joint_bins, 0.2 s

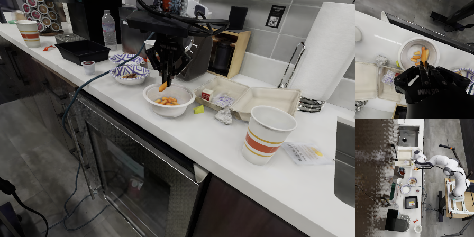R joints -38 29 6 -94 -4 124 -49, 576 -365 87, 0 -1 -100, -32 95 -1, 12. Camera 207 -687 304, 66 48 -58, 64 -76 10

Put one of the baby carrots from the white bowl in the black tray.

128 128 128 128 128 128 128 0
